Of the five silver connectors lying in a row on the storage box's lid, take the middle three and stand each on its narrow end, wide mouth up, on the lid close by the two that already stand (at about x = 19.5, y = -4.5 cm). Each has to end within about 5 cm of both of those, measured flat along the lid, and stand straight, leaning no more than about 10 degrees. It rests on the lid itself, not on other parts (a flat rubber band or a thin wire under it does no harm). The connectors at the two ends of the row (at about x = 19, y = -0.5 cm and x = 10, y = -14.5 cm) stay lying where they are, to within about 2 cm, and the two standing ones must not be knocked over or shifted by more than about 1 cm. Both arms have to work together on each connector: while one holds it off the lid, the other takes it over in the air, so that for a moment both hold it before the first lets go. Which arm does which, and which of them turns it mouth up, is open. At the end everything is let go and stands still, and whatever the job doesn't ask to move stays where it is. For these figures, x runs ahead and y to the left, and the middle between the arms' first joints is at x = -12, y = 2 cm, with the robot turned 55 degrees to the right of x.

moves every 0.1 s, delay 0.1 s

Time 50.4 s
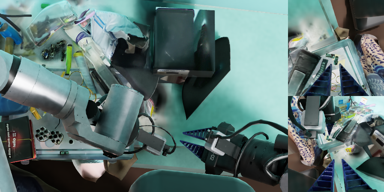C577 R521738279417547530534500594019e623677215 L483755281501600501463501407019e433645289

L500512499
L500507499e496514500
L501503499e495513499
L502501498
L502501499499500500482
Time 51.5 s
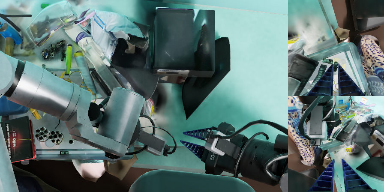C577 R521738279417547530534500594019e623677215 L483758280500600500464500407011e432650289

L500481501500494499490
L501479502500488499490e489493496
L500481502499474496490e479496493
Re498504496 L499484501497462492490
Re498504496 L497486501494455489490
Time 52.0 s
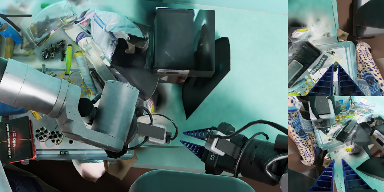C577 R521738279417547530534500594019e623677215 L483748281506600499501499400011e424646286

L498486502492452487490
L497486502488451487490
L497485501486451487490
L496486503483452488490
L496486502481453488490
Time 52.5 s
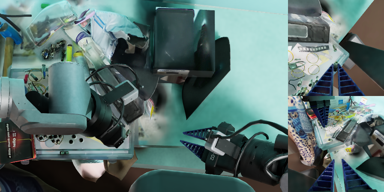C577 R521738279417547530534500594019e622678215 L482740281533594493576469442011e404644274

R495498500500500502500 L495486505478453489490e476490474
R490497501500501503500 L496486504475455489490e480490475
R478493502500502506500 L494487507473456490490
R466489502501502510500 L494487504471457490490
R458485501501502512500 L494490505468459491490
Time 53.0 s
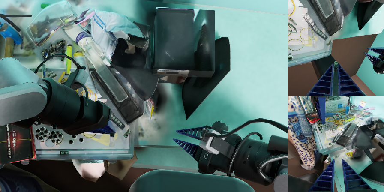C577 R512735280414539533536503593019e618685215 L480733283559580489578448535011e393642262

R456486502500503513500 L495492504466461491490
R455485503500503513500 L494496504464463492490e496502494
R456486503499503513500 L493499504462466492490e499503499
R459486502500502513500 L493501504463471494490
R462489501500501511500 L494502503464474494490
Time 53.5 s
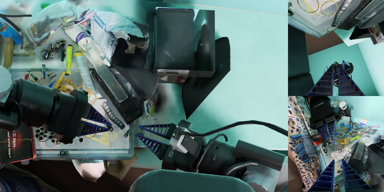C577 R490728282409518537540512591019e607700215 L478730284578561486526489596011e390644258

R473493501499501507500 L496501502475482495490
R484495501500501505500 L496502501485490498490
R493499500 L499500500493496499490e504497506
R498500500 Le504495506
R500500500
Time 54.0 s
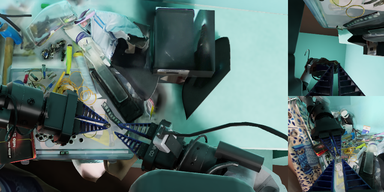C577 R482726283408511538540515591019e600707216 L477730285584553486508514599011e390646259

hold
hold
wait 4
R495501502
R490502504
R489501504
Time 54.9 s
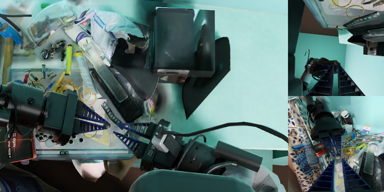C577 R480726283408511538539515591019e598708216 L477730285584553486508514599011e391646260

R491500505
R493500504
R496500503
R499500502500500500481
R500500501500500500481
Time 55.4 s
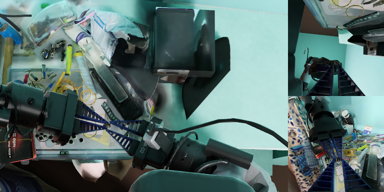C577 R477726284408511538539515591009e594710216 L477730285584553486508514599011e391646260

R500499500500500500491
R500499500500500500492
R500500500500500500492
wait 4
L500500500500500500514
L500500500500500500508
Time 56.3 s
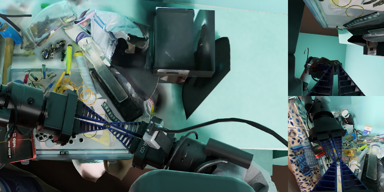C577 R477726284408511538539515591009e594710217 L477730285584553486508514599013e391646260

L500500500500500500505
hold
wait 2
L493498501
R499500500500499499491 L486495502
R494504497500496492491 L471494504503502501500
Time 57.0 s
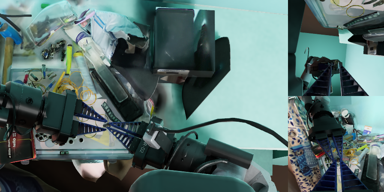C577 R477727284408512538539515591009e593711218 L475729285584552486508514599019e390645258

R489508496501493486491 L462494505506504501500
R484514494502489482491 L459498506514508501500e497489492
R481522492503485478491 L462501504520512501500e498491494
R479526491502482478491 L463501504523514502500
R479529490501481479491 L464501503525517502500
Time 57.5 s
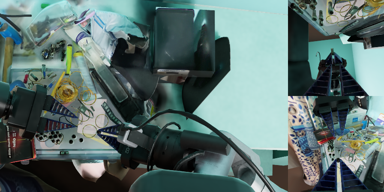C577 R468736280411542517520502598009e584712230 L455727286580558486527486595019e388641254

R482530492501482482491 L474500503525518502500
R484530493500483485491 L483501503525518502500
R491527496500489491491 L493500502524519502500
R497524499500495496491 L498500501524520502500
R501519500 L501499501522519501500
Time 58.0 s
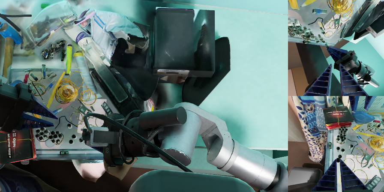C577 R462750277420560497496500600009e574709247 L447728287573567487558449564019e387639251

R500514500 L501499501519517501500
R500509500 L501499500514512501500
R501506499 L501499500508508501500
R501503499 L500500500504504501500
R500502499
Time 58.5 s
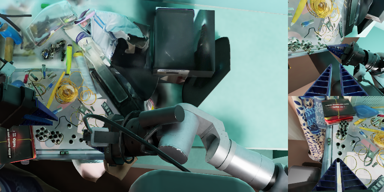C577 R462754277420560497496500600009e574709247 L447728287569571488569439539019e387637249

R501502499e502497504
R501502499e502497504
R502502500
R501502500
hold
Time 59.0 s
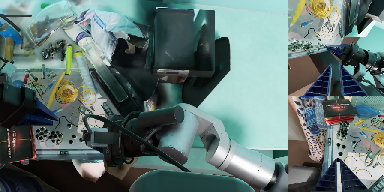C577 R461754277420560497496500600009e574709248 L447728287569571488569439539019e387637249

hold
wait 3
R501501500500500499514
R501501500500500499510
R500500500500500500507
R498497500
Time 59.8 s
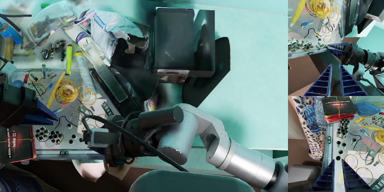C577 R462755277421561497496500600019e574709248 L447728287569571488569439539019e387637249

R498498500
R499498500
R503492500
R506486500
R516480501
R525475500
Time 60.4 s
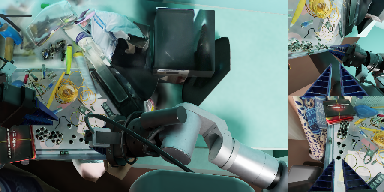C577 R465750276420561496496501600019e578707248 L447728287569571488569439539019e387637249

R529478500
R528483498
R523489498
R517491499
R509495499
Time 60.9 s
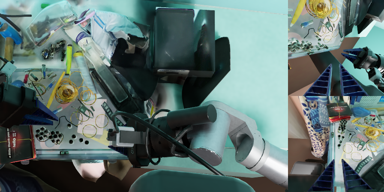C577 R478742276420560497496501600019e588704246 L447728287569571488569439539019e387637249

R503498500
hold
hold
hold
hold
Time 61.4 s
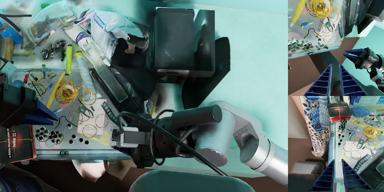C577 R479741276420560497496500600019e590703246 L447728287569571488569439539019e387637249

hold
hold
hold
hold
hold
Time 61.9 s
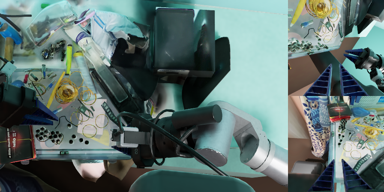C577 R479741276420560497496500600019e590703246 L447728287569571488569439539019e387637249

hold
hold
hold
hold
hold
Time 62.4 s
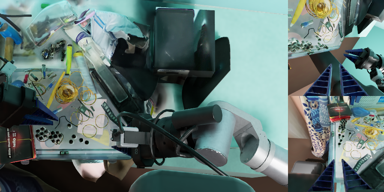C577 R479741276420560497496500600019e590703246 L447728287569571488569439539019e387637249

done
